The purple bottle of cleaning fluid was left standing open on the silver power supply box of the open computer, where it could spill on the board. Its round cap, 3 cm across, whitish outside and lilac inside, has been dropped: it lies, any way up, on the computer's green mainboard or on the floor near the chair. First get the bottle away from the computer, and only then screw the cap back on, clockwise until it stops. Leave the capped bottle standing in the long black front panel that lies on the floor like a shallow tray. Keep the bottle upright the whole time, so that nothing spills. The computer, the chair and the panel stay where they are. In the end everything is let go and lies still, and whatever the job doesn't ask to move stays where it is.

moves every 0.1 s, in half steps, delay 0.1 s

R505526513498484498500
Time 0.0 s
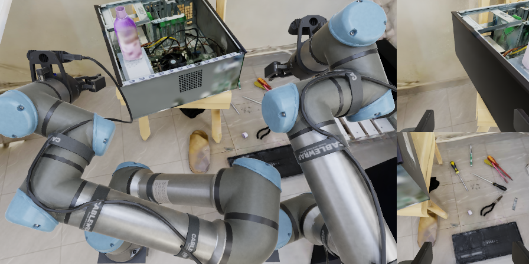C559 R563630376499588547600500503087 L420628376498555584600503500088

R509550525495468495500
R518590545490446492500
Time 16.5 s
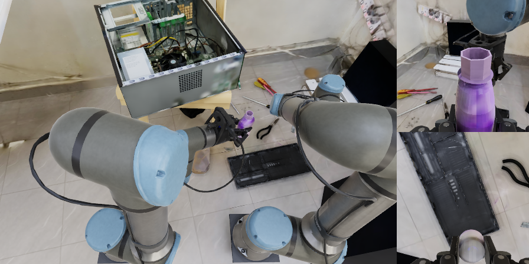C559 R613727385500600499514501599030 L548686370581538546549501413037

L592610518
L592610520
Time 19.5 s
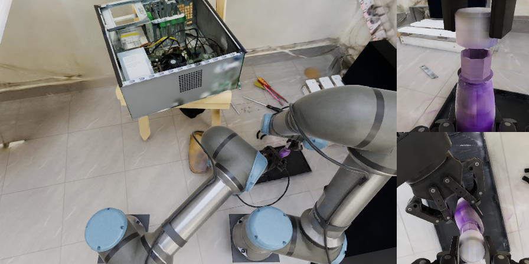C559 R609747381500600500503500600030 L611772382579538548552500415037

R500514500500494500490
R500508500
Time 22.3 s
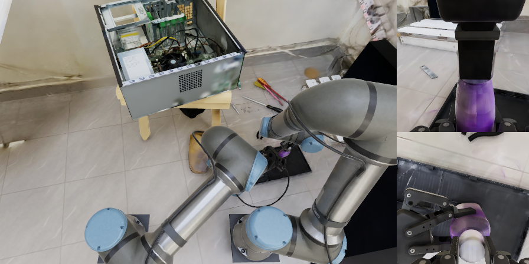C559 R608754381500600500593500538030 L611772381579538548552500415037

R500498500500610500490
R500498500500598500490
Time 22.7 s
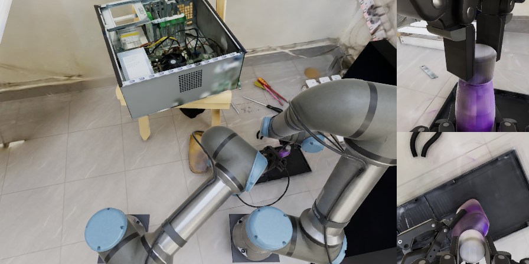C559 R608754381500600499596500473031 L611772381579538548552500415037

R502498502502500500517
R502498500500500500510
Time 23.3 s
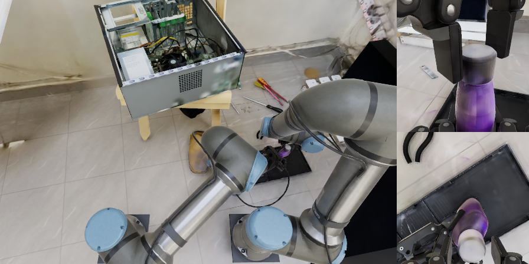C559 R608754381500600499594500467048 L611772382579538548552500415037

R500466502 L500502500
R500436502 L500506500
R500394502 L500506500
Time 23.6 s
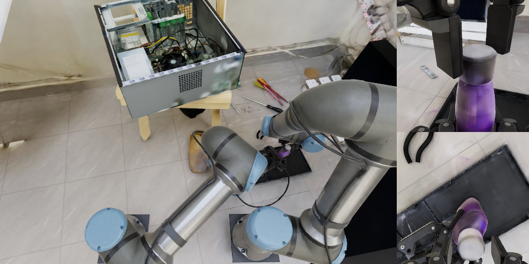C559 R608751381500600499594500467048 L611772382579538548552500415037

R500378502 L500508498
R500382502 L498508498500500500514
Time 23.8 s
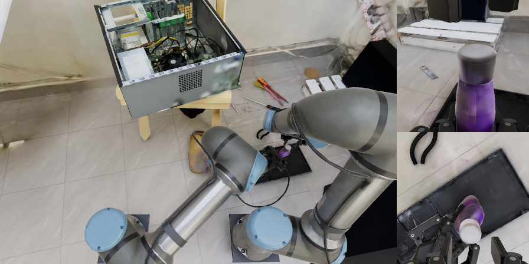C559 R608742381500600499594500467048 L611772382579538548552500415037

R500402500 L498508498500500500510
R500448500 L500506498500500500534
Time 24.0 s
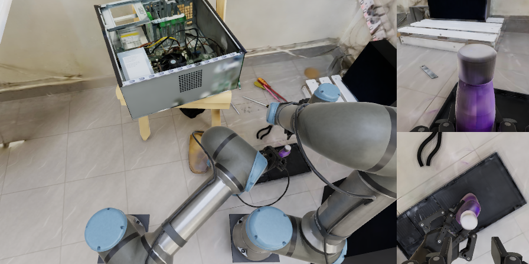C559 R608731381500600499594500467048 L611772382579537548552500415040

R500476500 L500504498500500500527
L481490488500500500522
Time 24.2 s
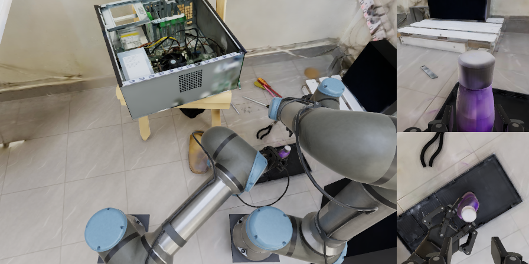C559 R608726381500600500594500467048 L611772382579537548552501415055

L463474477500500500508
L448452468
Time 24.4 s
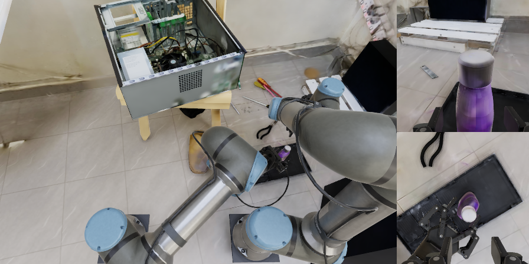C559 R608726381500600500594500467048 L609771381579537548552501415071

L449440470
L453432471
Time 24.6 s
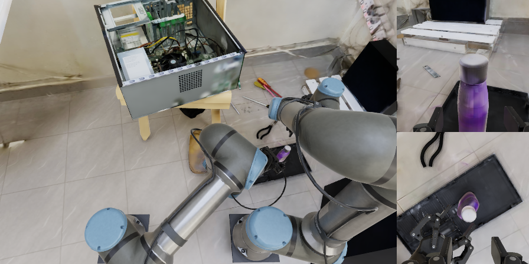C559 R608726381500600500594500467048 L604767378579537548552500415071

L455430472
L472452483
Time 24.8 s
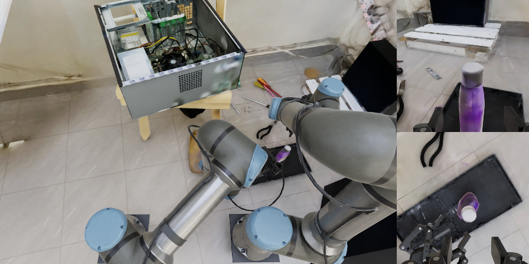C559 R608726381500600500594500467048 L600761375579537548552500415071

L486478493
hold
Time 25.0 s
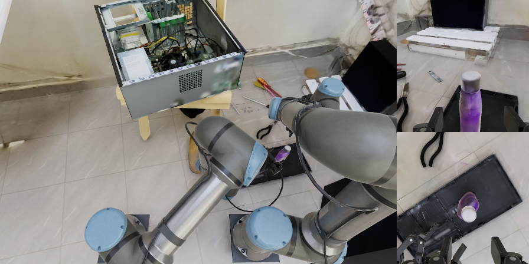C559 R608726381500600500594500467048 L598757374579537548552500415071

hold
hold
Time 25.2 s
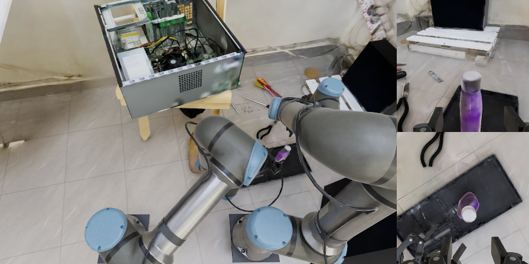C559 R608726381500600500594500467048 L598757374579537549552500415071

hold
hold
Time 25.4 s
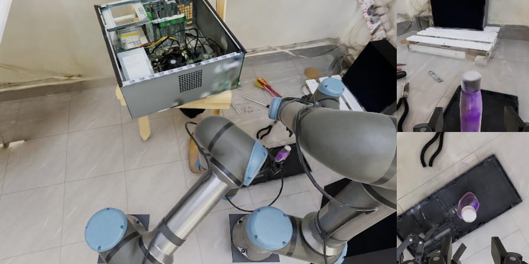C559 R608726381500600500594500467048 L598757374579537548552501415071

hold
hold
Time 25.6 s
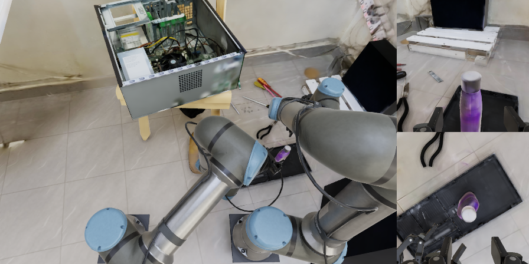C559 R608726381500600500594500467048 L597757374579537548552501415071

hold
hold
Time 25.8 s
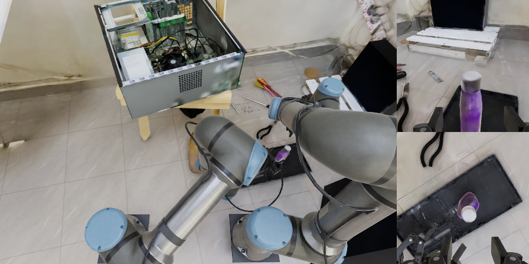C559 R608726381500600500594500467048 L597757374579537548552501415071

hold
hold
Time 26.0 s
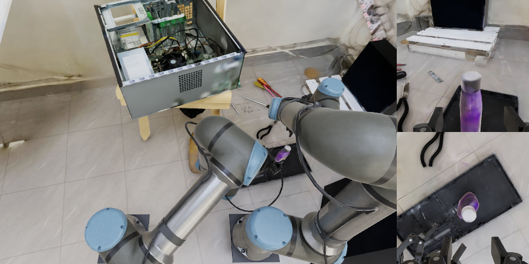C559 R608726381500600500594500467048 L597757374579537548552501415071

hold
hold
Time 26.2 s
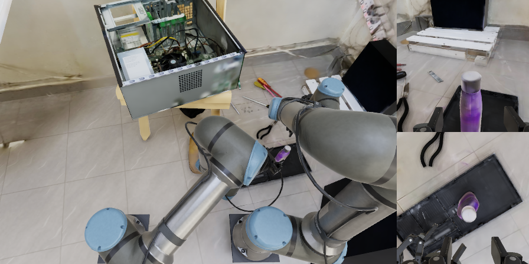C559 R608726381500600500594500467048 L597756374579537548552501415071

done
